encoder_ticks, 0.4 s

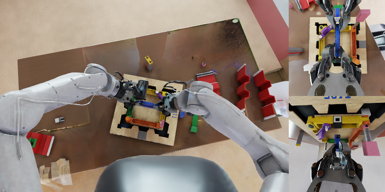R joints -32 -52 23 -96 147 27 -60, 411 -39 108, 9 50 -86, -99 17 0, 10. L joints -11 -67 48 -72 29 -39 20, 424 39 112, -13 -71 -69, -99 16 1, 10. Camera 190 16 1005, 28 1 -96, 4 -100 0
1687,1453,2314,957,3725,2360,1368,10,1917,1280,2596,1229,2381,1609,2279,10

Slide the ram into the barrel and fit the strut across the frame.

1679,1447,2302,963,3698,2348,1379,0,1946,1269,2599,1258,2397,1617,2304,0
